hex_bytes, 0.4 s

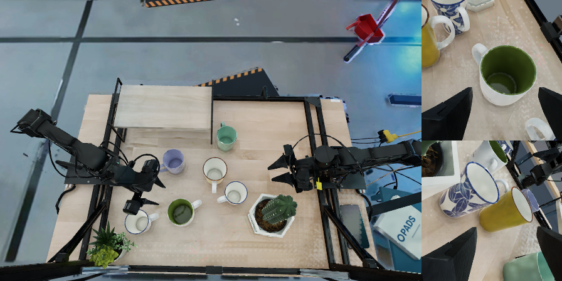R 227 872 249, -93 35 -13, -37 -76 54, 51. L -176 855 168, 69 67 -27, -29 -9 -95, 57. Camera 1037, 0 92 40, 100 0 0

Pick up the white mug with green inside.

83B9CF9266AD81770D5FA8138918767E46A789D67D
